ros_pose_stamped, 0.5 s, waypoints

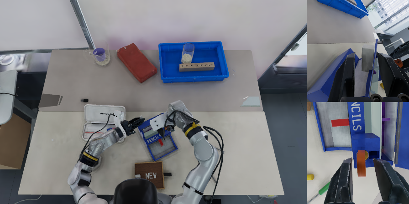R 328 -126 133, -6 16 -99, 94 34 0, 24. L 372 -11 138, 54 -81 -21, -46 -49 74, 26. Camera 36 -45 1039, 42 -3 -91, -7 -100 0
right_pose: {position: {x: 0.3283, y: -0.1261, z: 0.1327}, orientation: {x: -0.571, y: -0.816, z: -0.048, w: 0.072}}
right_gripper: {position: 0.0241}
left_pose: {position: {x: 0.3722, y: -0.0105, z: 0.1379}, orientation: {x: 0.776, y: -0.050, z: 0.381, w: 0.500}}
left_gripper: {position: 0.0261}

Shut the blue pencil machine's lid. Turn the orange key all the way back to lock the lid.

right_pose: {position: {x: 0.3303, y: -0.1240, z: 0.1319}, orientation: {x: -0.570, y: -0.817, z: -0.048, w: 0.072}}
right_gripper: {position: 0.0138}
left_pose: {position: {x: 0.3653, y: -0.0142, z: 0.1447}, orientation: {x: 0.765, y: -0.140, z: 0.434, w: 0.455}}
left_gripper: {position: 0.0169}
